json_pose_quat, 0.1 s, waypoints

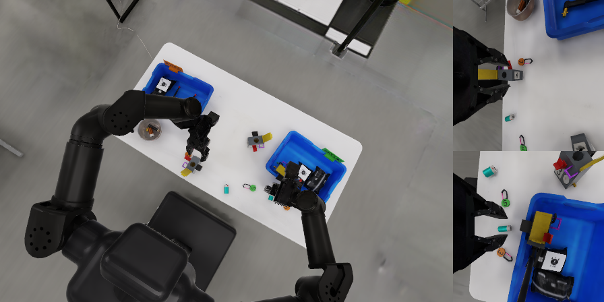R 400 -266 58, -1 0 -100, 13 -99 0, 45. L 357 125 103, -34 1 -94, 3 -100 -2, 53. Camera 292 -82 1152, 15 9 -98, 52 -85 0
{"right": {"position": [0.400, -0.266, 0.058], "rotation": [0.002, 0.998, 0.063, -0.006], "gripper": 0.045}, "left": {"position": [0.357, 0.125, 0.103], "rotation": [0.005, -0.985, -0.015, 0.173], "gripper": 0.053}}

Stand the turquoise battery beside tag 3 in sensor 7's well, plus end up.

{"right": {"position": [0.398, -0.270, 0.056], "rotation": [0.001, 0.998, 0.056, -0.007], "gripper": 0.044}}
